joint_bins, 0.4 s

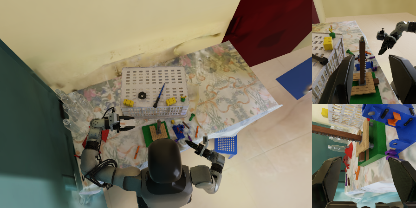R joints -3 -19 -27 7 39 65 67, 203 -160 92, 61 77 -21, 7 -31 -95, 56. L joints -55 88 -46 10 -83 -6 -81, 266 141 310, 6 -99 -14, -100 -6 0, 41. Camera -43 47 1163, 43 -3 -90, -6 -100 0

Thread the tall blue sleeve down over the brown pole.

130 130 134 93 110 115 100 163 128 128 128 128 128 128 128 129
